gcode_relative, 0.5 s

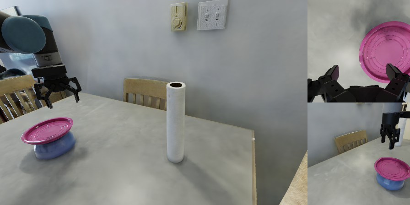R 579 109 182, 0 0 -100, -85 53 0, 85. Camera 295 -477 425, 77 47 -43, 49 -87 -6

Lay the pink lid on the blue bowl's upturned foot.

G91 G1 X0.0 Y-0.1 Z0.3 A0.0 B0.0 C0.0 S85.0
